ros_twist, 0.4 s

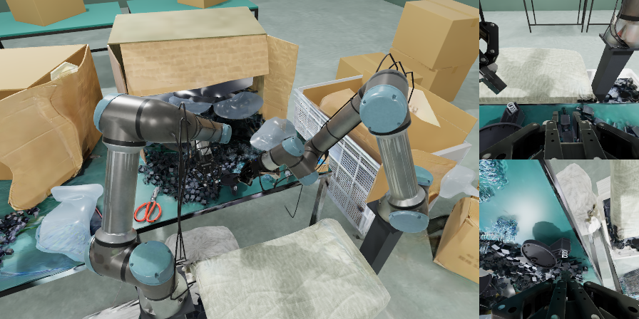R 336 95 95, 38 60 -70, -89 45 -10, 1. L 371 196 48, -70 0 -71, 0 100 0, 27. Camera -512 412 1005, 70 -27 -66, -36 -93 0

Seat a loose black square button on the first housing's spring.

right_twist: {linear: {x: 0.080, y: 0.020, z: -0.010}, angular: {x: -0.05, y: 0.10, z: 0.32}}
right_gripper: {position: 0.000}
left_twist: {linear: {x: 0.000, y: 0.000, z: 0.000}, angular: {x: 0.00, y: 0.00, z: 0.00}}
left_gripper: {position: 0.027}
